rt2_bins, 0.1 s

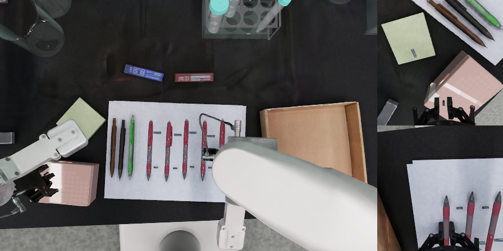R 419 -109 20, 0 0 -100, 12 99 0, 9. L 409 248 66, 1 0 -100, -85 -52 -1, 13. Camera 463 -31 594, 4 -2 -100, -7 -100 2

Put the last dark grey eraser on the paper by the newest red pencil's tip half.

0 128 128 128 128 128 128 255 128 128 128 128 128 128 216
